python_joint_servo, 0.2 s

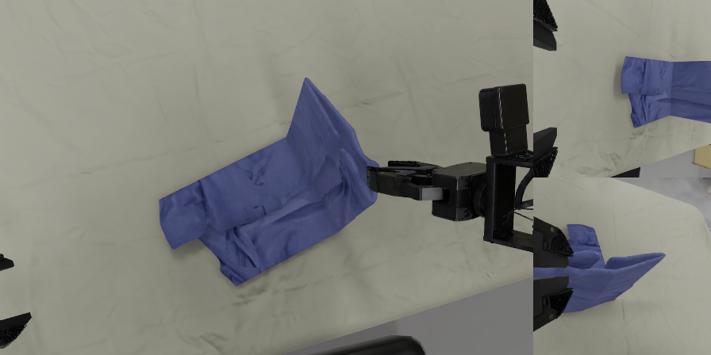R joints -50 -87 58 -141 -134 19 -38, 380 -152 328, 50 46 -74, 13 -88 -46, 10. L joints -10 58 -13 -55 24 -25 -86, 366 424 152, 16 -77 -62, -98 -20 0, 82. Camera 210 55 1049, 27 -6 -96, -23 -97 0
right.servo_j([-0.871, -1.519, 1.008, -2.462, -2.339, 0.337, -0.658])
right.gripper.move(0.010)
left.servo_j([-0.169, 1.008, -0.219, -0.965, 0.417, -0.443, -1.496])
left.gripper.move(0.082)

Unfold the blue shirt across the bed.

right.servo_j([-0.847, -1.644, 1.024, -2.382, -2.321, 0.398, -0.421])
right.gripper.move(0.000)
